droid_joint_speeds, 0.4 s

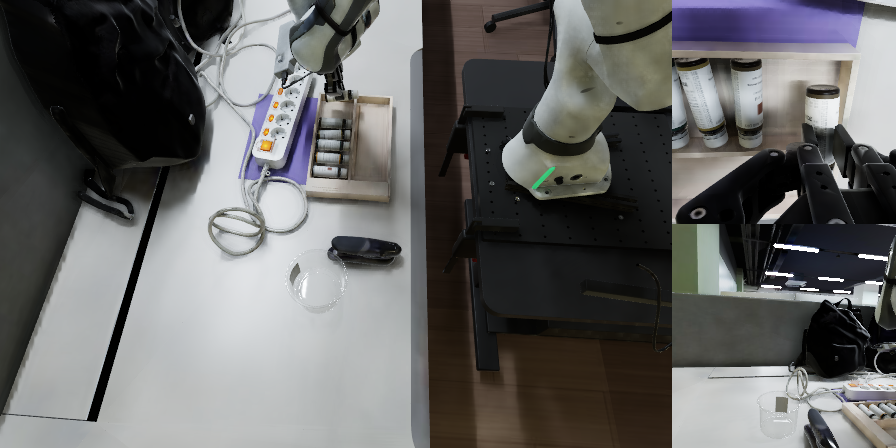R joints 24 30 -40 -133 22 143 146, 435 -177 66, -20 -6 -98, 1 -100 6, 18. Camera 383 585 875, 4 -45 -89, -100 -7 -1

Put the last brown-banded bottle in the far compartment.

[-0.01, -0.01, 0.01, -0.01, 0.00, 0.01, 0.01, 1.00]
